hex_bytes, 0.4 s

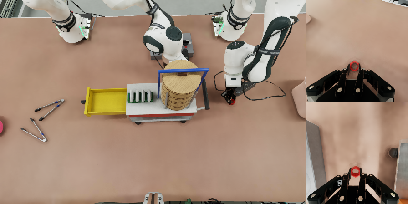R 76 899 512, 1 100 2, 5 2 -100, 32. L 433 916 348, 24 88 -41, -86 0 -51, 32. Camera 933, -2 94 35, 100 2 0

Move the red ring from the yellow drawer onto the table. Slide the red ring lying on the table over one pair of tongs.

8037FE87E800800800FFF800800800800800800FED
